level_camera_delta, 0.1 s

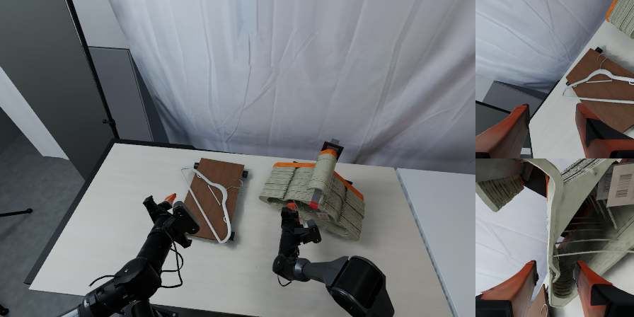R 216 793 449, 26 17 95, 38 89 -26, 44. L -150 602 353, 12 36 93, 55 76 -36, 50. Camera 946, 2 75 66, 100 -2 0

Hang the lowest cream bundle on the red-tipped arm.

R499501488499498501501 L500500500500500500501
